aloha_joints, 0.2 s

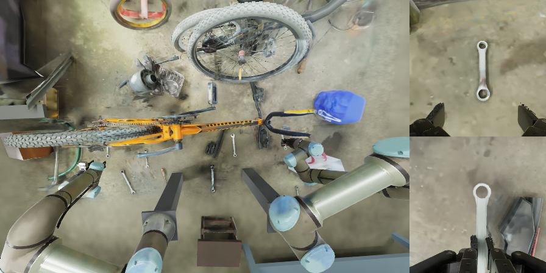R joints 31 -5 119 -205 -90 -71, 302 -546 164, 0 0 -100, -23 97 0, 12. L joints 153 2 78 -176 -103 -110, 215 884 100, 24 -3 -97, -12 -99 0, 88. Camera 517 76 1243, -13 -2 -99, -6 -100 3
[2.665, 0.034, 1.366, -3.070, -1.798, -1.926, 1.00, 0.548, -0.089, 2.076, -3.571, -1.570, -1.245, 0.14]

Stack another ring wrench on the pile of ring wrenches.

[2.665, 0.034, 1.366, -3.070, -1.798, -1.926, 1.00, 0.514, -0.098, 2.249, -3.734, -1.571, -1.113, 0.00]
